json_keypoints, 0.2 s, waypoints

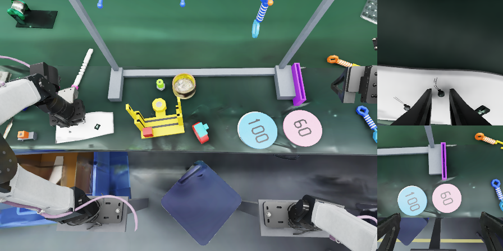R 281 -351 294, 45 3 -89, 0 -100 -3, 90. L 285 395 16, 0 0 -100, 29 -96 0, 19. Camera 55 3 715, 30 2 -95, 2 -100 -2
{"right": {"points": [227.1, -354.3, 401.3, 281.3, -296.5, 295.8, 281.4, -406.0, 292.8]}, "left": {"points": [285.6, 395.3, 136.0, 290.9, 376.6, 16.0, 279.3, 414.3, 16.1]}}

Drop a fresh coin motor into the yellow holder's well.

{"right": {"points": [227.1, -354.2, 401.4, 281.2, -296.4, 296.0, 281.4, -405.9, 292.9]}, "left": {"points": [285.7, 395.1, 132.7, 290.3, 378.6, 12.7, 280.3, 412.0, 12.8]}}
